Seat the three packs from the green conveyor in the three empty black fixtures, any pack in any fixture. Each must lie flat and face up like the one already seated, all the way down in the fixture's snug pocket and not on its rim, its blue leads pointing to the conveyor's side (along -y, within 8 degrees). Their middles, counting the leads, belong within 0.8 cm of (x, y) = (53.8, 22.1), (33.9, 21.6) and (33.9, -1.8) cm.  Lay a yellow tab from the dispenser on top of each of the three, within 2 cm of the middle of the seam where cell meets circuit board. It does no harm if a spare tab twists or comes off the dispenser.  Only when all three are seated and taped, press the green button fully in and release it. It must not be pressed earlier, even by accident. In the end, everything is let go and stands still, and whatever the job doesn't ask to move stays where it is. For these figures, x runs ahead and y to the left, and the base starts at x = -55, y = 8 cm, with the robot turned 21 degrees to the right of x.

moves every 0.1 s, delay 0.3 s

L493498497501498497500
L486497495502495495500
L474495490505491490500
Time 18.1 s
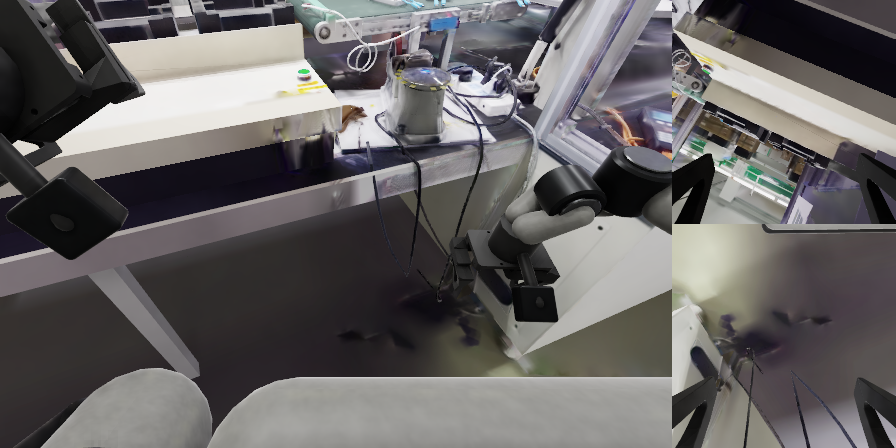C547 R559616322498600500400498501089e619559262 L447539316499561579416543466089e417569222

L466493486507489487500e519529492
L455494479508485484500e526536490
L453494475509484482500
L452499470510484481500
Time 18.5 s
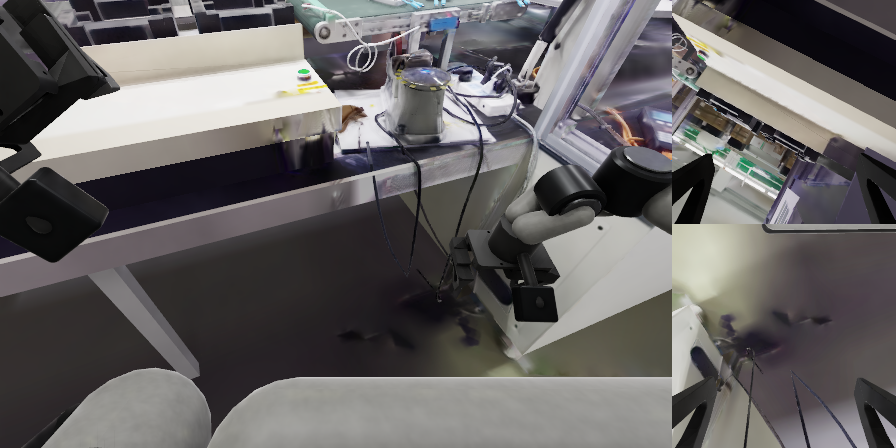C547 R559616322498600500400498501089e619559262 L441538314498558582422550462089e420573219

L451502467511483481500
L454508463510483481500
L455511460510483481500e540528493
L458515458511483481500e542527498
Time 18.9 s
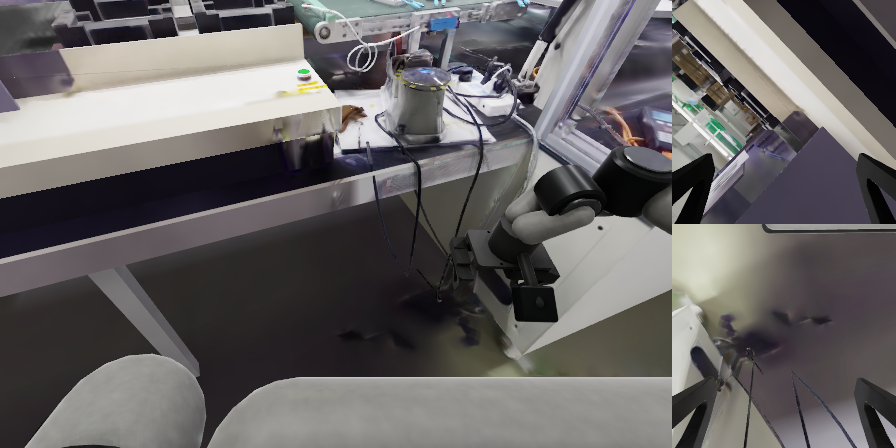C547 R559616322498600500400498501089e619559262 L423536304492548587445571456089e431585214

L462517458511483482500
L471518463509486484500
L477517468508489486500
L484513477506492490500
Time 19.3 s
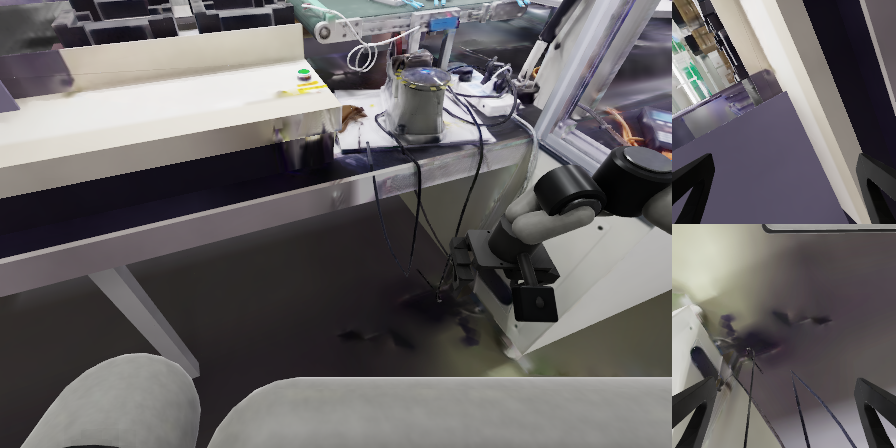C547 R559616322498600500400498501089e619559262 L406540289482538591475587458089e446595211

L488510483504494493500
L495505492502498496500
L498503497
L499502499
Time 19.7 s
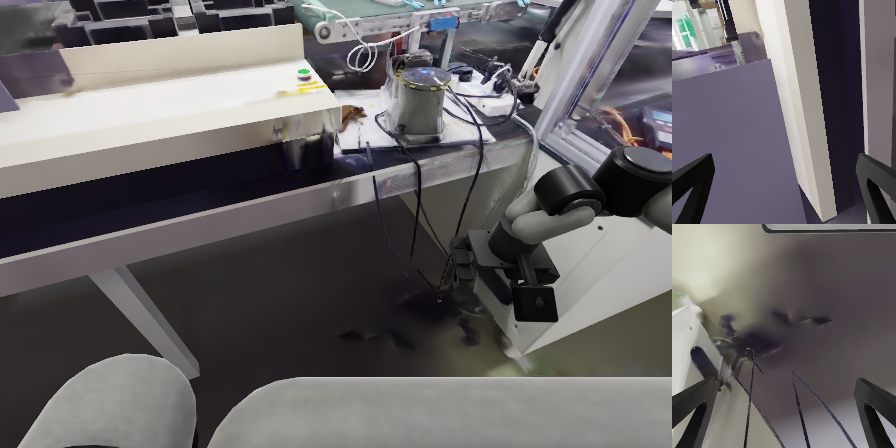C547 R559616322498600500400498501089e619559262 L398546278474533591494593465089e457600210

hold
hold
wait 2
R500493500e500492500 L500493500e501493500
R500485500e500485500 L500486500e501486501
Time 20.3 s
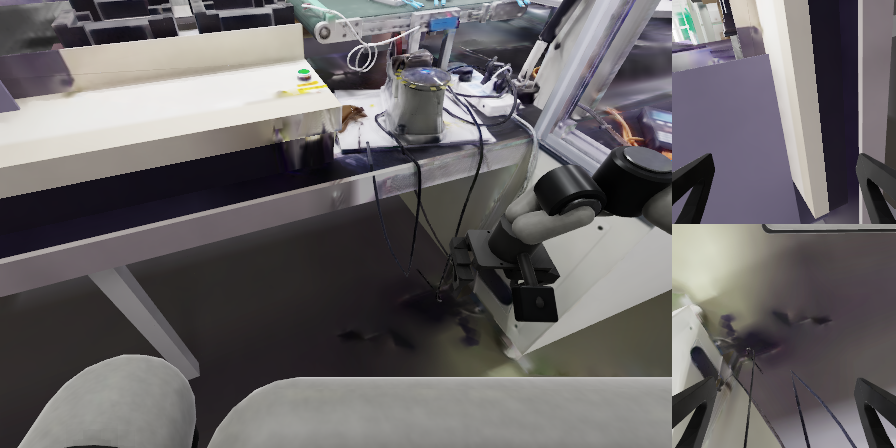C547 R559616322498600500400498501089e619559262 L397547277473532591496594465089e458600210

R500480500e500481500 L500481501e502480502
R498477499e499478499 L501478500e504476502
R498477499e499477500 L501476500e503476501
R499477500e500477500 L500477500e501477501
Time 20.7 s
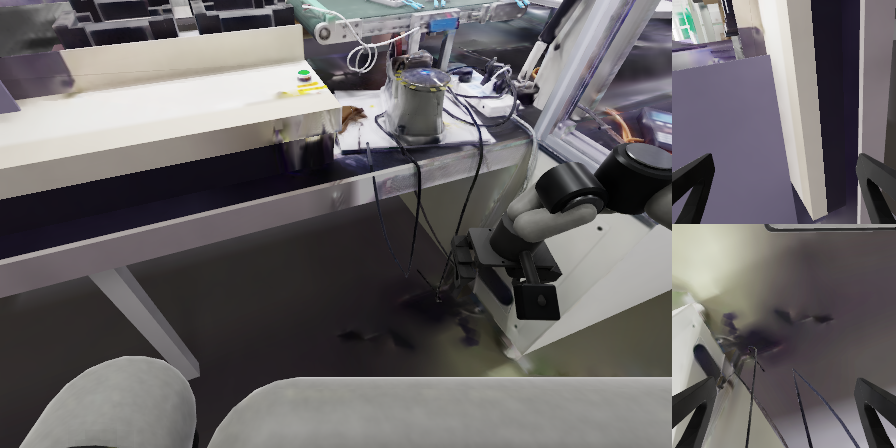C547 R560614323499600501400499501089e619557262 L397545277474532591498594466089e458599210

R500478500e499479500 L500478501e502477502
R499477499e499477499 L501477500e503475502
R499477499e499477499 L501476500e503476501
R499477500e500478500 L500477501e501477501
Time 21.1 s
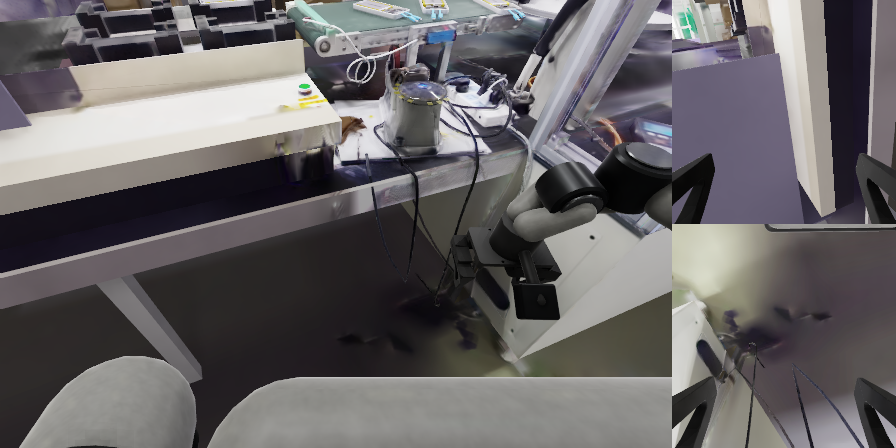C547 R557612323498600501400498501089e616556263 L394544278475532591498594466089e455598211

R499478500e499479500 L501478502e502477502
R499477499e499477499 L501476500e504475502
R500477499e500476499 L500476500e502475502
R500478499e500477500 L500477501e501477501
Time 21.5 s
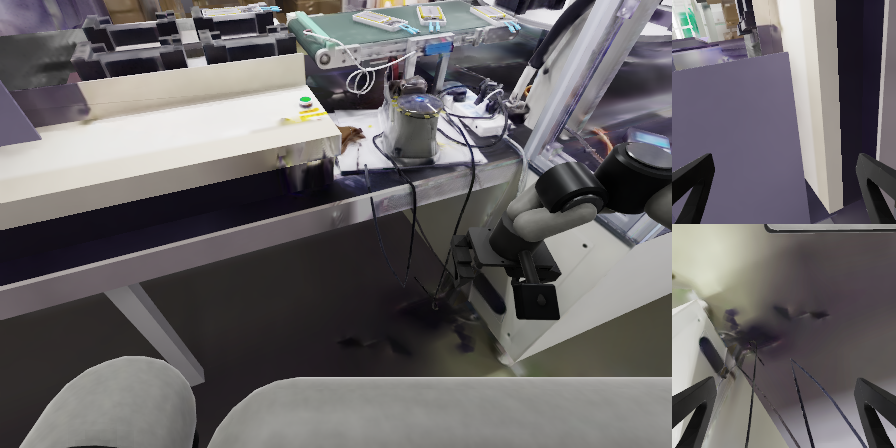C546 R561611325498600500400498500089e621555265 L399543277473532591498594466089e460597211

R500479499e499479500 L501478501e502478502
R499477500e499478500 L501476500e503476502
R499477500e499477500 L500476500e502476501
R499478500e499478500 L501478501e502477502
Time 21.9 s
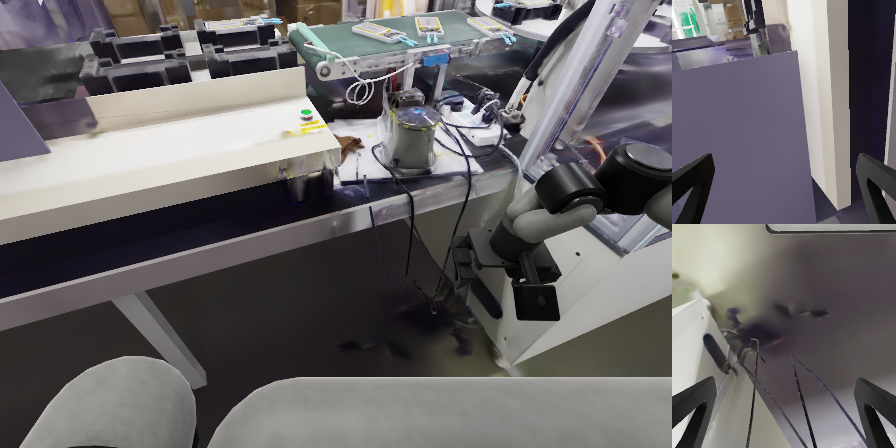C546 R561614326498600500400498501089e620557265 L398545280474532591498594466089e459599213

R499477500e499477499 L500477500e504475502
R500477499e499477499 L500476500e503475501
R499478499e500478500 L500476501e501477501
R499479499e499479499 L501477501e502478502
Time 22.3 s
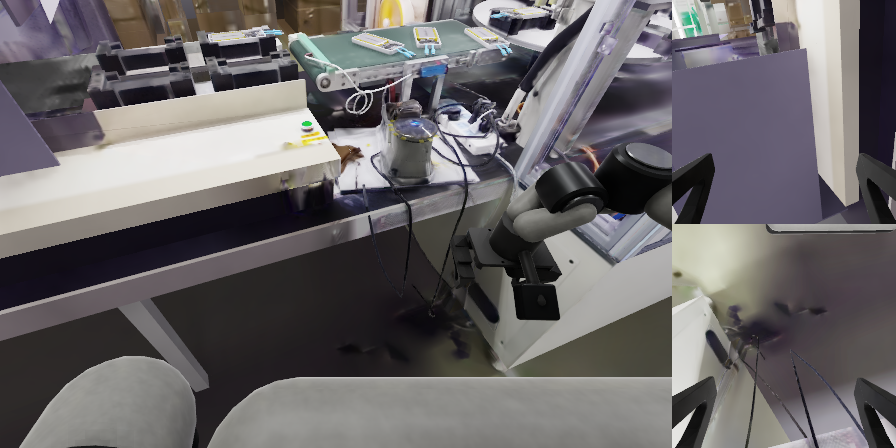C546 R562612325498600501400498500089e622555265 L399543277473532591498594466089e461597211

R499477500e499477500 L501476500e504476502
R500476500e500476500 L501476499e503476501
R500478499e499478499 L501478501e503477502
R499477499e499477499 L501477500e504475502
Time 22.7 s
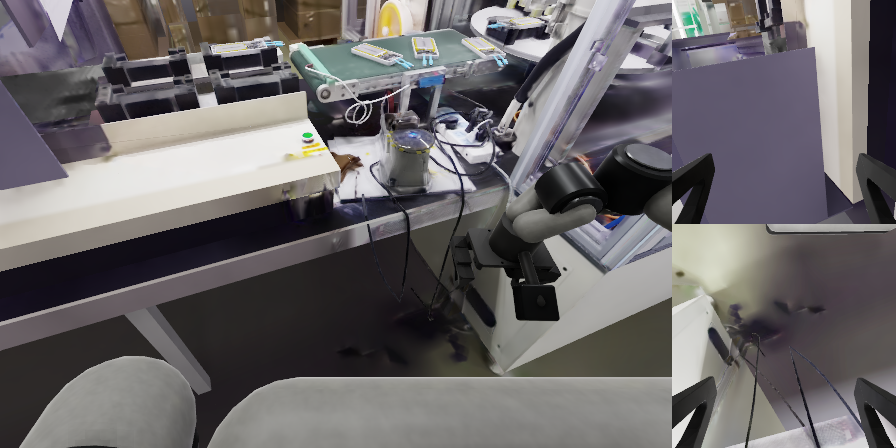C546 R560612324498600501400498501089e620556263 L398544278474532591498594466089e459598211

R499477499e499477499 L500476500e503475502
R499477500e500477500 L500477501e501476501
R499478500e499478500 L501478501e502477502
R499477499e499477499 L501476500e504475502
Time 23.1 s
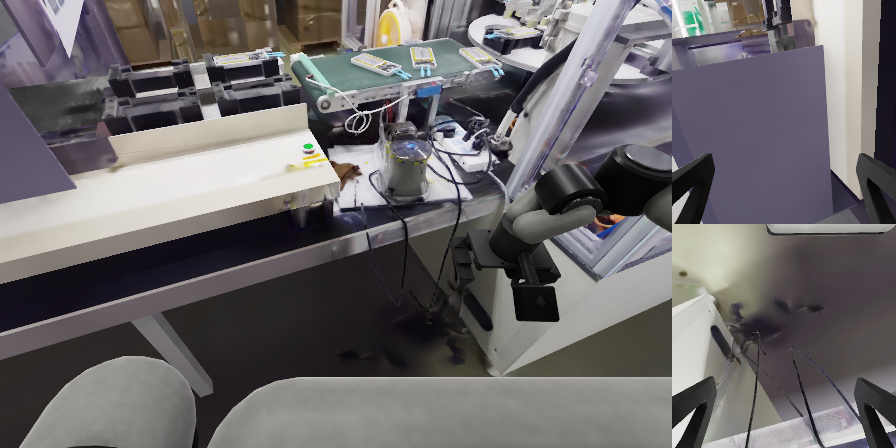C547 R559612326498600500400498500089e619555266 L397544278473532591498594466089e459597212

R500477499e499477499 L501476500e503475502
R499478499e500478500 L500477501e501477501
R499479499e499479500 L500478501e502477502
R499477500e499477500 L501476500e503475502
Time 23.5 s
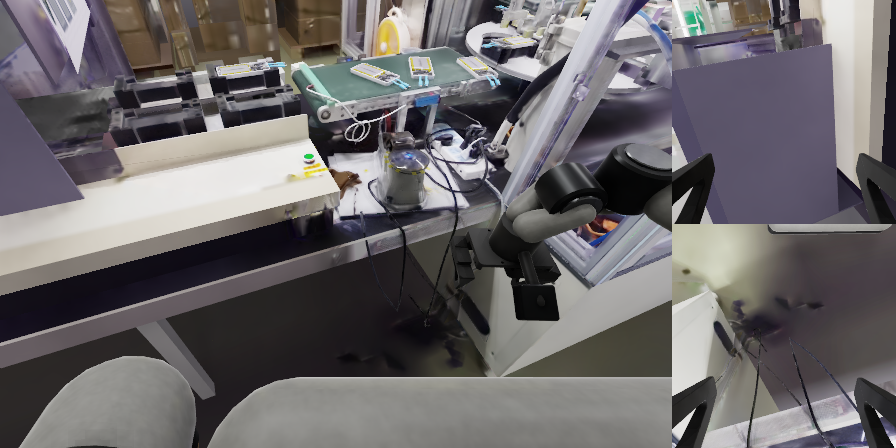C546 R562611322498600501400498502089e621554260 L399542277475532591498594466089e460596210

R499476500e499477500 L501476500e502476501
R500477500e500478500 L500477501e501477501
R499478500e499479500 L500479501e502478502
R500477500e499477499 L501477500e503476502
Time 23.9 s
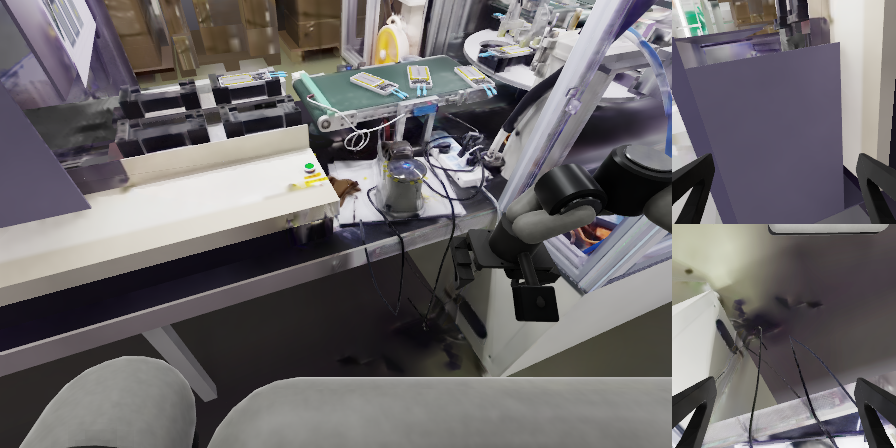C546 R559611323498600501400498501089e619554263 L397543277474532591498594466089e458597210

R500479500e500478499 L501478500e502477501
R500487499e499487499 L500487501e503485502
R499492499e499492499 L500491500e503490502
R499498499e499497499 L501496500e503496502
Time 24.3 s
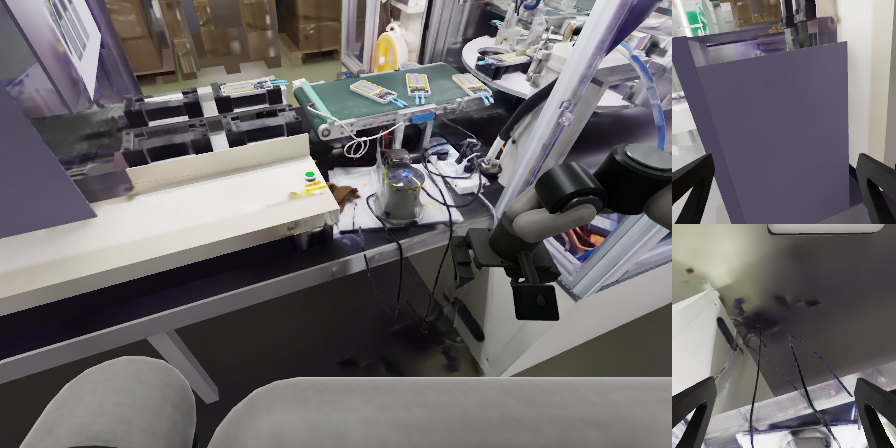C545 R561608324498600501400498503089e619551262 L397539281476532592497594466089e457594213

Re499499499 Le503498502
Re499499499 Le503498502
hold
hold
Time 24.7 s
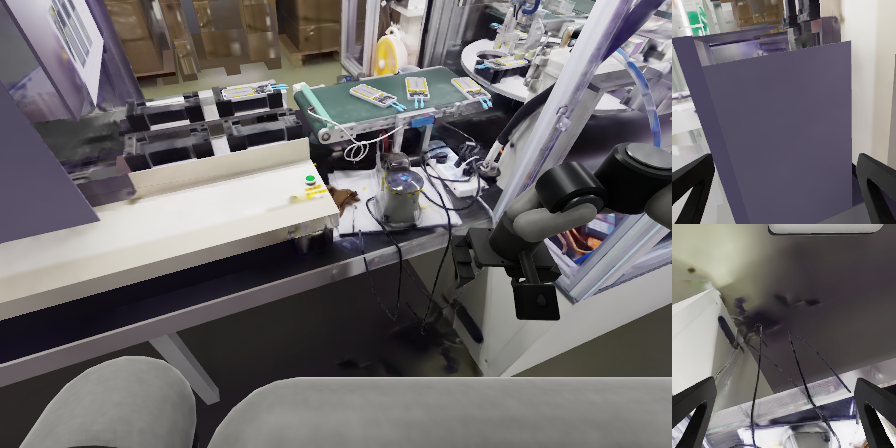C546 R560611328498600500400498501089e620554268 L398542282475532591498594466089e459596216

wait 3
R499498500500501501500e500498500
R494495502499503503500e500497501
R486490505497506508500e499496504
R477485508496510512500e498495506
R470478512496513516500e498494508
R465473514494515518500e497493510
R463469518493517520500e496492512
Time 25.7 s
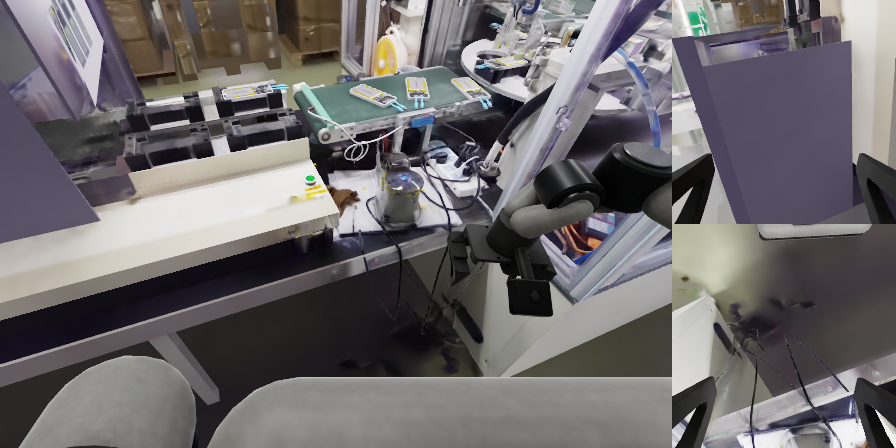C546 R558610329492600498401493508089e620554269 L398542282474532591497594466089e459596216

R461465523492519521500e495490514
R461461527491521521500e495488515
R463458530490523521500e494487516
R464457533490524520500e494485516
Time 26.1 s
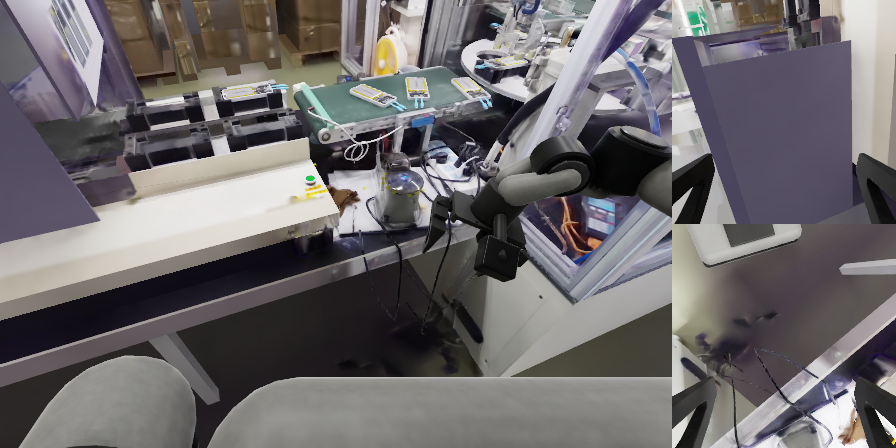C546 R544601335467594493410471532089e619551273 L398542282474532591498594466089e459596216

R468460534489525518500e493483517
R472463534488526516500e492482517
R477467535487526513500e491480517
R482474533487525510500e490478517
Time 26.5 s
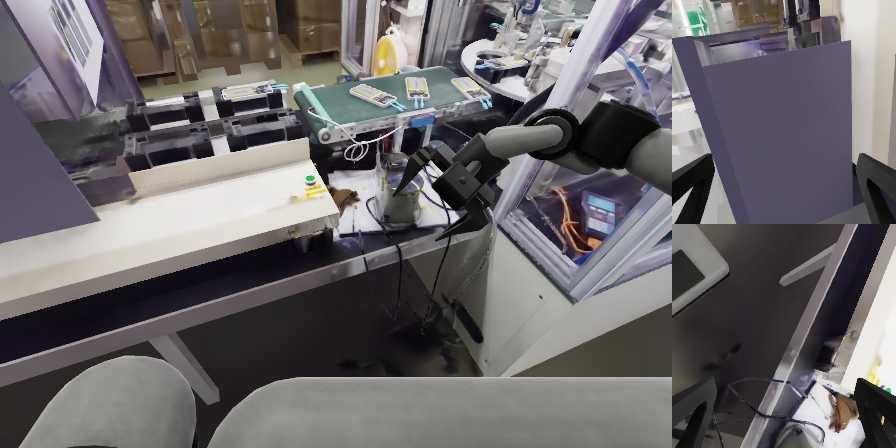C546 R528586348438579495440457568089e616546279 L398542282474532591498594466089e459596216

R487481530487525507500e489477515
R492487526487525503500e489476514
R497494521486524499500e488475513
R501498516487523496500e488475512
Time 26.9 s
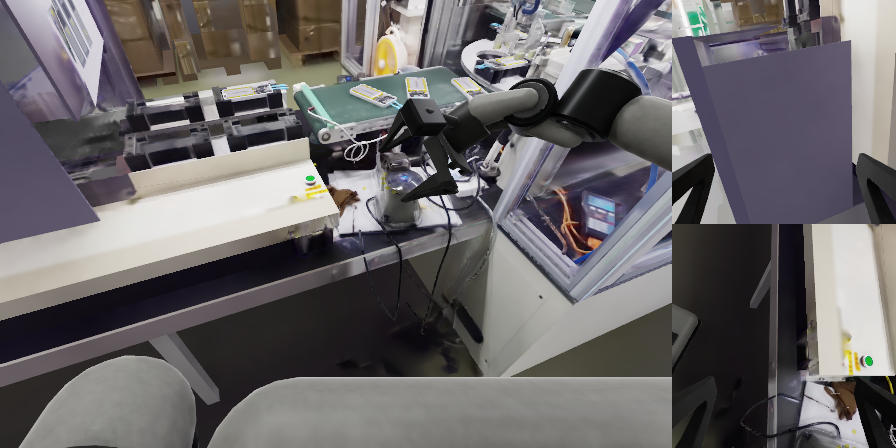C546 R522578359429570504472465590089e612540285 L398542282474532591497594466089e459596216

R505501512488521494500e488476510
R508503507489519492500e488476508
R512506503490518490500e489477506
R514505499492515490500e490479504
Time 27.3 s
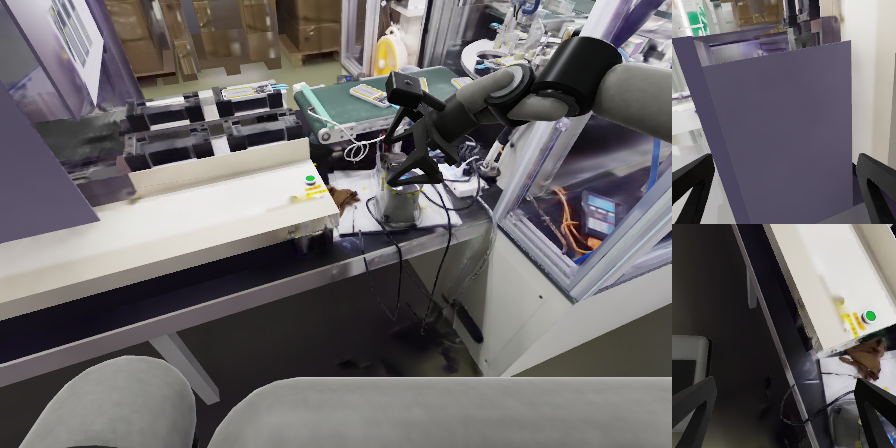C546 R522579367434574514504485599089e608531290 L398542282474532591497594466089e459596216

R515503497493513490500e491481503
R515503496494511490500e492483502
R512501496496509492500e493486502
R508499496497506494500e495490501
